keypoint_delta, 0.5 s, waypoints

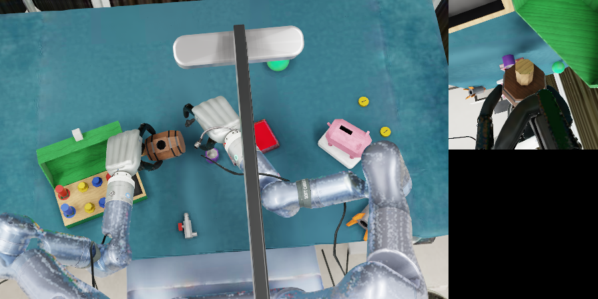R -66 1202 498, -56 83 -3, -46 -28 84, 73, tips -14 83 132, -24 142 147, -25 78 85, -39 80 71, -56 81 63. L -161 1227 466, 80 50 33, -23 -25 94, 62, tips 36 84 131, 54 138 142, 40 78 77, 54 79 64, 69 81 54. Camera 1331, 0 94 35, 100 0 0

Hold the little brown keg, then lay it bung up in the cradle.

R504509500475487489479477507t500501499i500499500 L516501493504494482490474572t500500500i500499500m500500500
